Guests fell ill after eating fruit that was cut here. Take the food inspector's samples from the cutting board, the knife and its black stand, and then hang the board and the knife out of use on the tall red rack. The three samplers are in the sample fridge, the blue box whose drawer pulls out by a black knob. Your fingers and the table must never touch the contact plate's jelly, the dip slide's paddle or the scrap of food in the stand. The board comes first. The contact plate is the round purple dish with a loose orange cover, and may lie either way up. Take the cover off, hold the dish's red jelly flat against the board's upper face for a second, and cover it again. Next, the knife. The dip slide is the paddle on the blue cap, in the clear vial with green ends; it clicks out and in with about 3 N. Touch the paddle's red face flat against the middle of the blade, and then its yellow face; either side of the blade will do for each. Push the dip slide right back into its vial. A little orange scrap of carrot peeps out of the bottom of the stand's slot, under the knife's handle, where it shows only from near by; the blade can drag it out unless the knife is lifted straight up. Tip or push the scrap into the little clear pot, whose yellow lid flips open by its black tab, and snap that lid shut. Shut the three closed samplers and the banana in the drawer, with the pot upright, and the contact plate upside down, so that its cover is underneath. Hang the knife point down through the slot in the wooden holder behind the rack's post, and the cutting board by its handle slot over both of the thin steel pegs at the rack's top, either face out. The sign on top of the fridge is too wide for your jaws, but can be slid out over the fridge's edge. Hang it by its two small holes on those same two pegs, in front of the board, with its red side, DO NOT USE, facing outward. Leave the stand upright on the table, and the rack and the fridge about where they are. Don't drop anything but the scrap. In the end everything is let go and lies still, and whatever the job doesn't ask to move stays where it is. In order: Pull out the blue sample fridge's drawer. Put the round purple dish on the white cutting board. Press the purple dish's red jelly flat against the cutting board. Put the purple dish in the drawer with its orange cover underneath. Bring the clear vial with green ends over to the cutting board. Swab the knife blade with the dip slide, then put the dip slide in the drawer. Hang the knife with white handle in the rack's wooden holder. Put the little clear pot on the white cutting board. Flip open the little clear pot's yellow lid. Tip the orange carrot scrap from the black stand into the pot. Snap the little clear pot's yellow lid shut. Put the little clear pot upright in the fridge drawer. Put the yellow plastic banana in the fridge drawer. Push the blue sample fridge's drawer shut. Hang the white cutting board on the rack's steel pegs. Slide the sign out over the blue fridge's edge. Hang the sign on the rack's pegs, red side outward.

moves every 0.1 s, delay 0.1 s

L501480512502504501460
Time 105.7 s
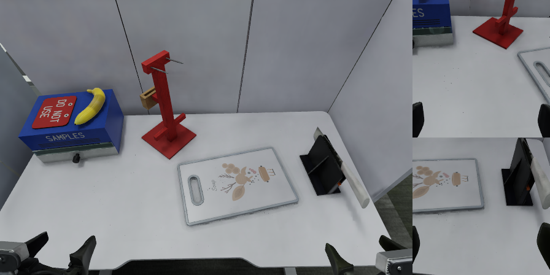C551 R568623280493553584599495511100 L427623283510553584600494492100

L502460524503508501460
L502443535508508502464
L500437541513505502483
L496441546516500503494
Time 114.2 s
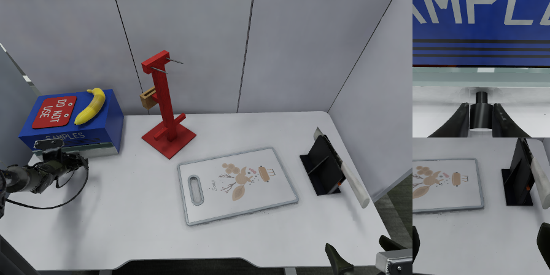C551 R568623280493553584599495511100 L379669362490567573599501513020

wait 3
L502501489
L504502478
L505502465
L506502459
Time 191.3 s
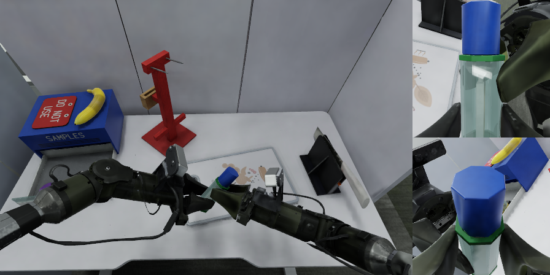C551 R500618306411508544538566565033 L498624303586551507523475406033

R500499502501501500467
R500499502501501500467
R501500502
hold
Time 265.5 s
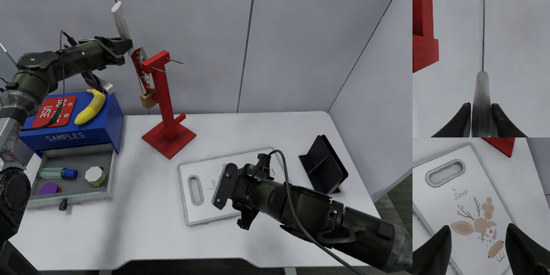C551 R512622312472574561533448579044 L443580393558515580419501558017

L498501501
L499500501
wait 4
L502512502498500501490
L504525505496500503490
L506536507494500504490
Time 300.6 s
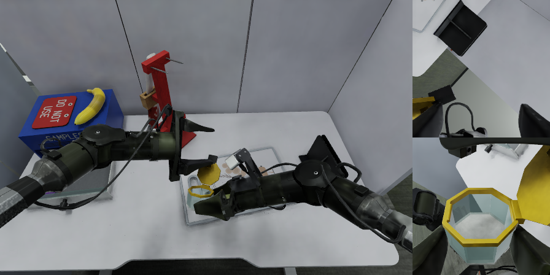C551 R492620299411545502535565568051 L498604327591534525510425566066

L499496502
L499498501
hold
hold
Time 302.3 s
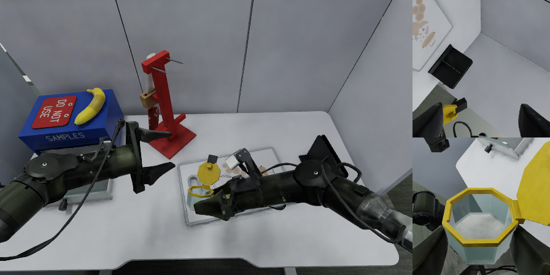C551 R492620299411545502535565567051 L474605325576536553500417556066

R481521512504510494490 L466519502507482508500
R478526517504513492490 L472516501506485507500
R477532524505516491490 L472517501506485508500
R476533526506517490490 L470518501506485509500
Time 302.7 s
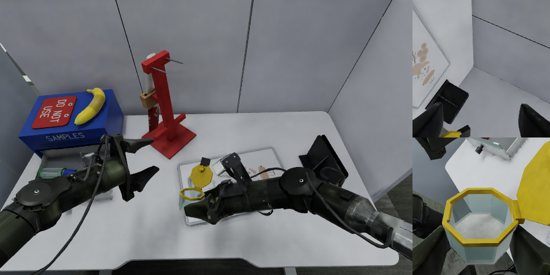C551 R486626301415551511545559567051 L463612326560537571498412548066

R479528522506514491490 L472517500504487509500
R478526523508515490490 L470518500504487510500
R476526524509516490490 L467520500504486511500
R480522521508514492490 L472518500503488510500
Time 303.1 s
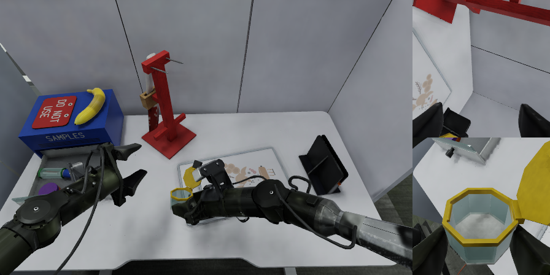C551 R479635305422558523557551565051 L455617326546539580500410544066

R481523523509515491490 L470519500502487512500
R479525524511515490490 L467520500502486514500
R484519520510512492490 L473516499501489511500
R484520521512514491490 L470517499500488513500
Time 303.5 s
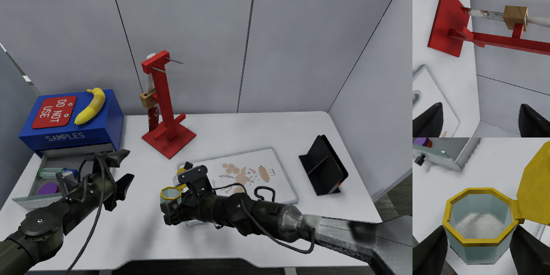C551 R472643310432563538570539560051 L445623327530542586506409542066

R481522522513515491490 L467520499500487515500
R479525525516518490490 L462524499498485519500
R479526524516519490490 L460525499497485520500
R480525524517520491490 L462523499496486521500
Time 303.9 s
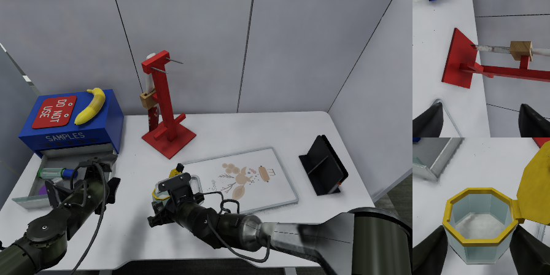C551 R463653316448563557583521552051 L433628327507545589516411543066

R481523524518520492490 L463525498494487522500
R483522523519520494490 L466524498493488522500
R484521522519520495490 L467523497492488522500
R486522520518520497490 L468521497491489522500
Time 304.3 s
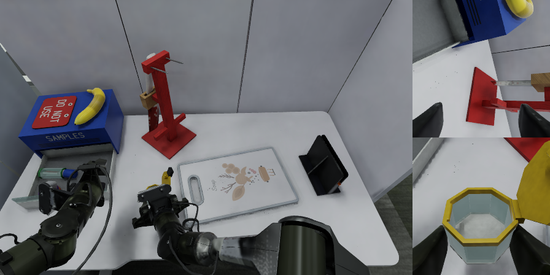C551 R456662321465555576592506538051 L423635327485549586529419552066

R487523518517519498490 L469520497491489522500
R494524513512514499490 L471518497490490523500
R500524509508509500490 L472516497490490522500
R503518506505505500490 L474515498490490522500
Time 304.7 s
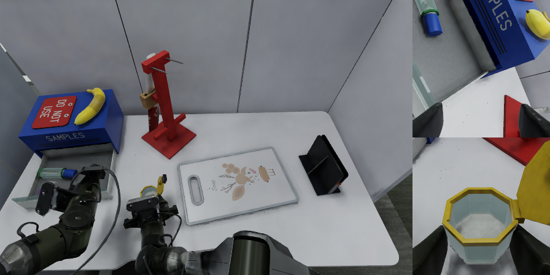C551 R452672325478546586597500525051 L414642327463553577541435564066

R503511505504503501490 L475512498491491521500
R502502505504502500490 L483507499494494515500
R501496505504502500490 L485506499494494514500
R502496505504502500490 L486505499494494514500
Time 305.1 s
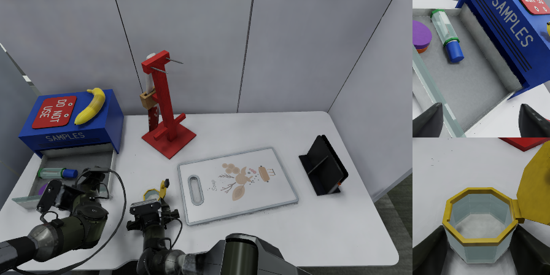C551 R452676325479546586597501524051 L408645327449551569546449572066

R502496504504502500490 L485506498494494514500
R503496504504502499490 L488503498496496510500
R503496504504501499490 L490502498497497509500
R502496503503501499490 L490502498497496509500
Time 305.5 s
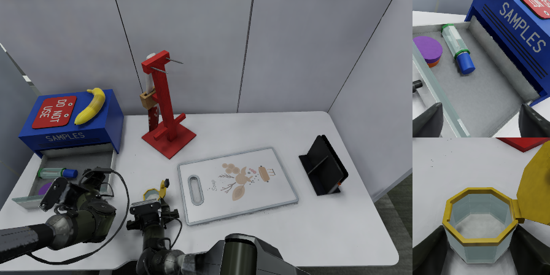C551 R452676325479545587597500523051 L405647327441549564548458577066

R501496502 L489503498496496510500
R501498501 L489502498496496510500
L489502498496496510500
L491500498498496507500
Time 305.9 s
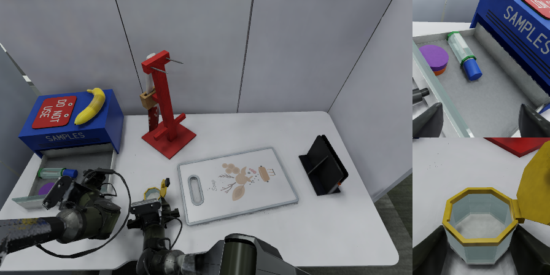C551 R453675326480543588598499522051 L403649327434546560550467580066

L494499498499497505500
L495498498500498503500
L496499498
L496499498
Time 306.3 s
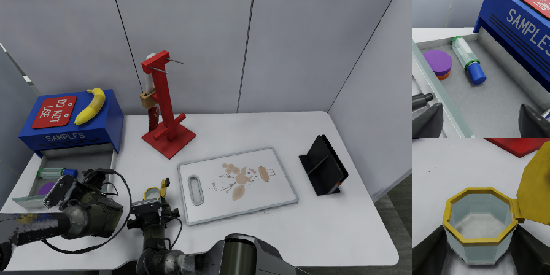C551 R453675326480543588597499522051 L402649327433545558550469581066

L496498498
L497498498
L498499498
hold
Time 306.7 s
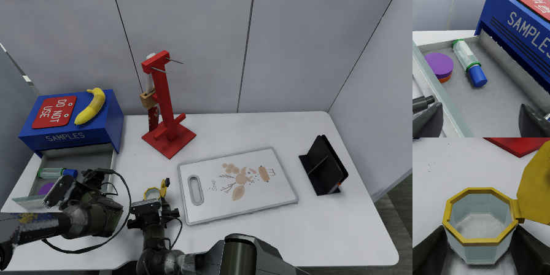C551 R453675326480543588597499522051 L401648327431544558549470582066

hold
hold
hold
hold
hold
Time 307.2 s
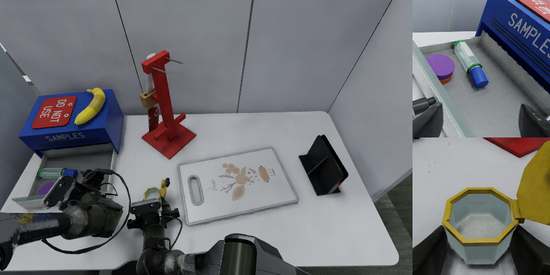C551 R453675326480543588597499522051 L401648326431544558549470582066

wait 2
R500502500
R500503500
R500503500
R500503500
R500502500500500500517
R500501500500500500517
R500501500500500500512
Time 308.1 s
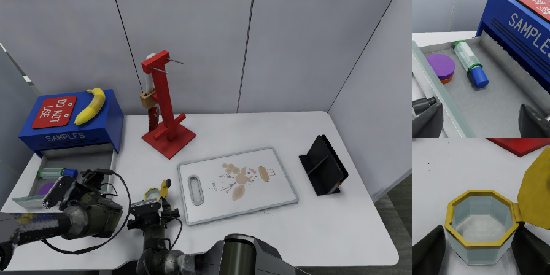C551 R453676326480543588597499523060 L401649326431544558549470582066

hold
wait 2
R503495488
R506489475
R516481470
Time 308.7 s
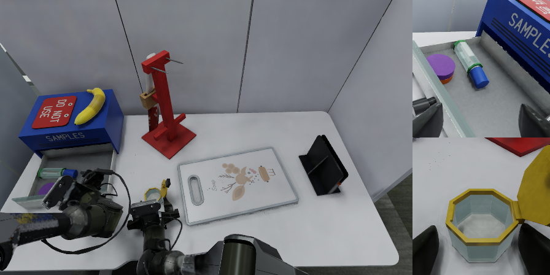C551 R453675323480543588597498523067 L401649326431544558549470582066

R525474472
R522478483
R527479493
R533479498
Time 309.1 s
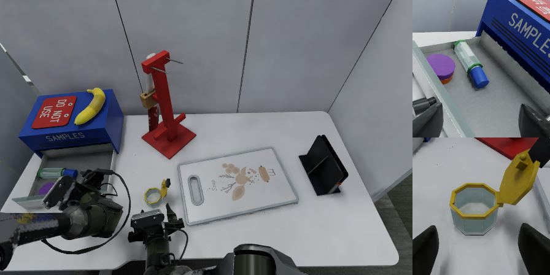C551 R458668316479543588597498525067 L401649326431544558549470582066

R540476500
R528481501
R528480504499500501500
R531480506498499501500
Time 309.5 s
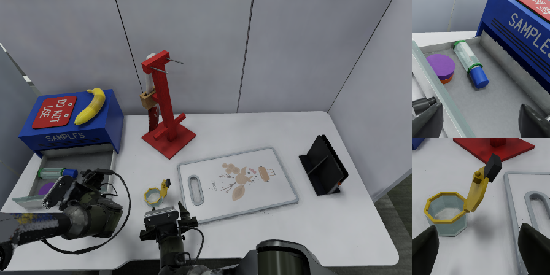C551 R468661315479543588597499523067 L401649326431544558549470582066

R538477507497498501500
R526484505497499501500
R526486507496498502500 L506502494498505501500
R529486509495497502500 L512505487497509501500
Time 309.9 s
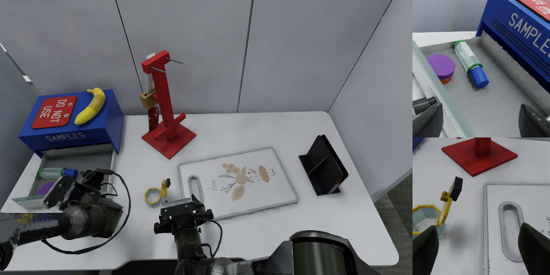C551 R478654317478544587597500524067 L401649326431544558550471582066

R536483512494496503500 L517506482496513502500
R526488509496497502500 L513502488498510501500
R526488508496497503500 L513502490498511501500
R530487509495497504500 L515502489498512501500
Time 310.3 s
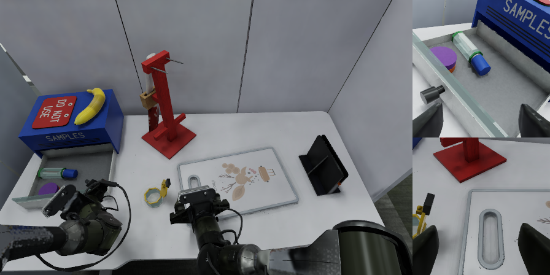C551 R487649320475546585596504526067 L405651321437545563559476577066

R536484511494498505500 L518503487497515501500
R526489508496498504500 L513502491498511501500
R526490507496499504500 L513502492498511501500
R530489508496499505500 L515504492498512501500
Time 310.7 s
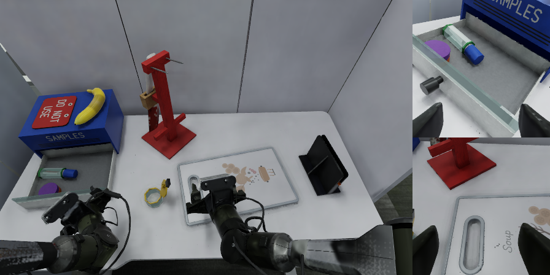C551 R496644324471548583596510527067 L409652317444546569569479569066

R537486511496499506500 L517504490498515502500
R527491507497499504500 L512503493498510501500
R527492506497500504500 L513502494499511501500
R531490507497500504500 L515502494498512501500
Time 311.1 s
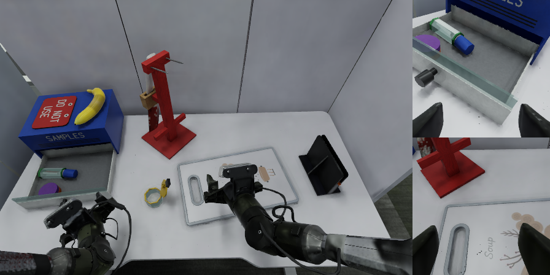C551 R506639328469548582595516527067 L413653314452547574578483560066

R538488510497501505500 L517504492498515502500
R527492506498500503500 L512503495499511501500
R526493506498501503500 L512503495498511502500
R531492507498502502500 L515503495498512502500
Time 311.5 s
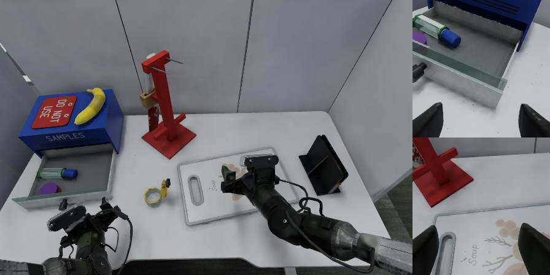C551 R516635331468547582595522524067 L417655312462547579586487549066

R539490510498503503500 L519505494498514503500
R527494505 L514504495498510502500
R527495505498501501491 L514504495498510503500
R531495506498502500491 L515505495497511505500
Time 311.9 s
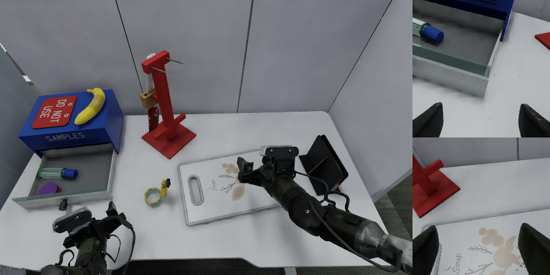C551 R527631335470547583595525520063 L422656310471548583592490538066

R539493509497503500484 L518507494497513506500
R527496505498501500489 L512505496498509505500
R527496505497501499494 L516507497498509506500
R531494508497502498500 L523508498497510508500
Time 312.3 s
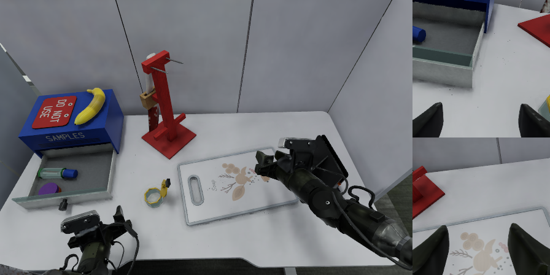C551 R538630338473549583595525516048 L427658309478549585596497527066

R538492510496503498500 L530510498497511509500
R526494506497501498500 L524506499498508505500
R526496506496500497500 L528508503499505503500
R531497507494501495500 L534510506499502502500
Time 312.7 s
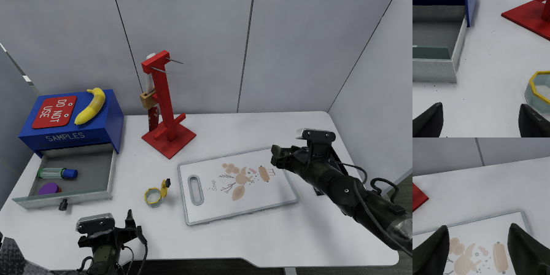C551 R548628341478552582596524511048 L434660309481549585598505519066

R539497510492501494500 L543513509
R527500506493501496500 L532509506
R527505505491500495500 L530509509500499499500
R531508507488500495500 L533510514501497497500
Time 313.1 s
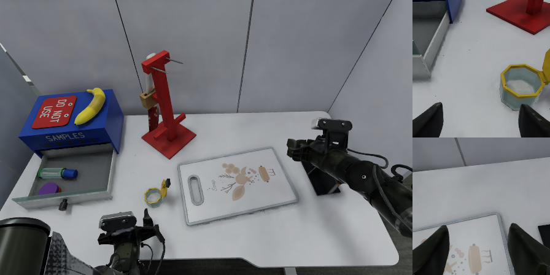C551 R558626344482557580598519508048 L443663311481549585598506518066

R539509509485501494500 L539511518501495495500
R541512508482500493500 L526507513501496496500
R541515507480499493500 L514503507
R531514503483498495500 L504501502
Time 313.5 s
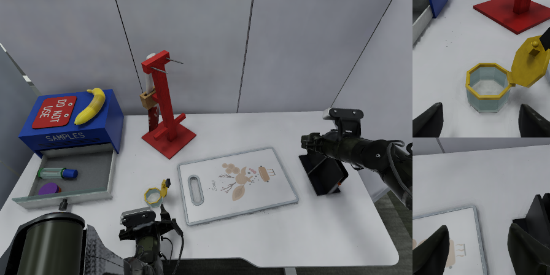C551 R572628349488571569599511505048 L454667315480549585598502522066

R529516502482497495500 L502501501
R529518502481497495500
R522515501484498496500 L502500501
R520516499484498496500
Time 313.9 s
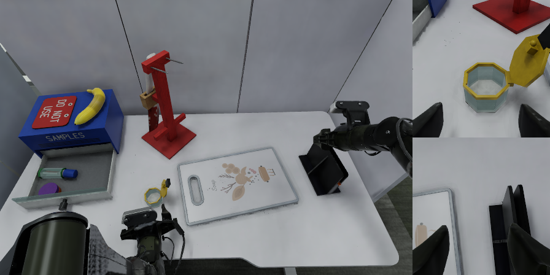C551 R582633351492583555600506507048 L454667315480549585597502522066

R518516498485498496500
R518516499485498497500
R513512497488498498500
R511511497490499499500
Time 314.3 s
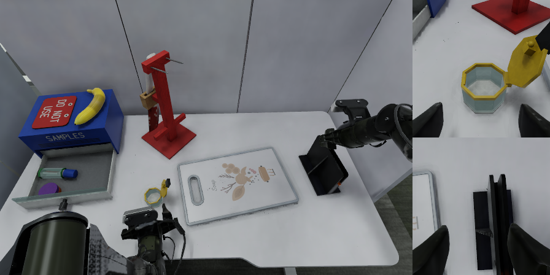C551 R587637351494590543600502509048 L454667315480549585598502522066

R509510497491499499500
R508509497491499499500
R508509496491499499500
R507508496492500499500
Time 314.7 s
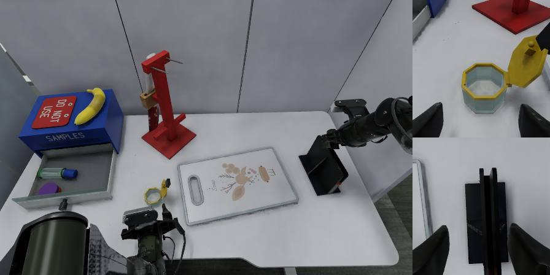C551 R589639352495593537599501510048 L454667315480549585597502522066

R507508496492500499500
R507508497492500499500
R505506496494500500500
R502504496496500501500
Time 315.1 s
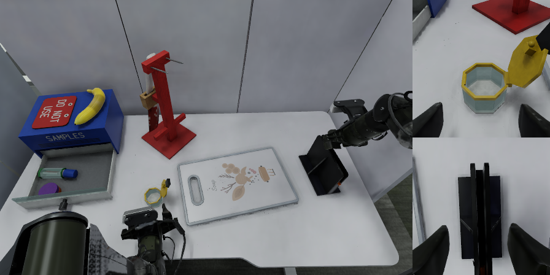C551 R592641352498595530599499511048 L454667315480549585597502522066

R501503495497500501500
R500502496
R500502496
R500501496
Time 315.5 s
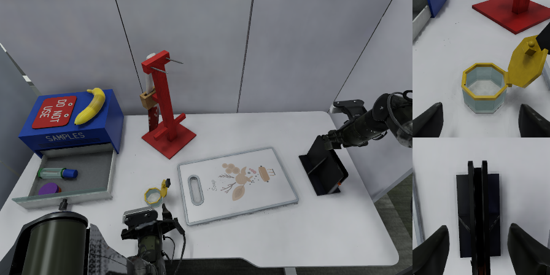C551 R592642352498596529599499511048 L454667315480549585597502522066

R500501497
R500501498
hold
hold
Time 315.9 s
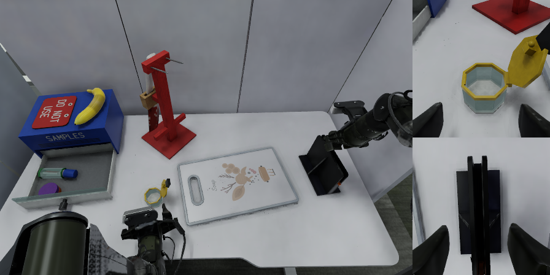C551 R592642351497596527599500511048 L454667315480549585597502522066

hold
R499511503 L498507510
R499519506 L497514518
R499520507501499500500 L498515518
R499519508 L501514517
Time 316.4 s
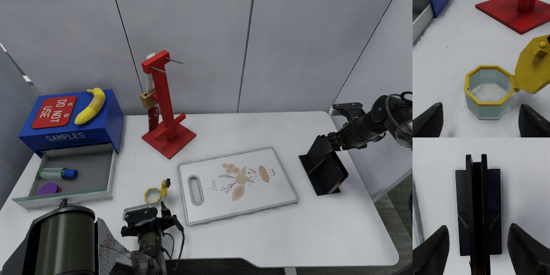C551 R593645351497596526599500511048 L452669319477549584597503524066

R498515508 L502512515500500498500
R498513508 L502511513
R497511507 L501509511
R497510506501498500500 L501508509
